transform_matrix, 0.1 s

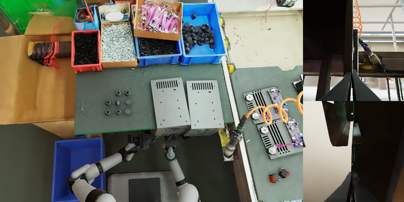R 411 -148 -154, 2 0 100, 100 8 -2, 2. L 404 -61 -155, 7 -70 71, -100 -8 2, 2. Base. Camera 228 24 907, 32 -6 -94, -5 -100 5
right matrix: 0.080 0.997 0.023 0.411 -0.997 0.080 -0.003 -0.148 -0.004 -0.023 1.000 -0.154; gripper: 0.002
left matrix: -0.042 -0.997 0.068 0.404 0.708 -0.078 -0.702 -0.061 0.705 0.019 0.709 -0.155; gripper: 0.002
base: 0.000 0.000 0.000

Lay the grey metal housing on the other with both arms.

right matrix: 0.081 0.997 0.013 0.395 -0.997 0.081 0.000 -0.146 -0.001 -0.013 1.000 -0.138; gripper: 0.000
left matrix: -0.052 -0.997 0.058 0.388 0.711 -0.078 -0.698 -0.059 0.701 0.005 0.713 -0.139; gripper: 0.000
